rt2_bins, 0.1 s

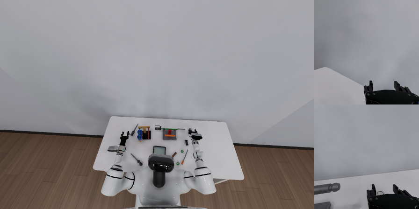R 511 -377 80, 92 -12 -36, -16 -98 -8, 50. L 455 318 145, 99 -11 3, -11 -89 45, 59. Camera -102 11 1281, 63 -1 -78, -1 -100 0

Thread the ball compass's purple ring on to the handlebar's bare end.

0 126 130 125 129 139 121 38 128 128 128 128 128 128 0
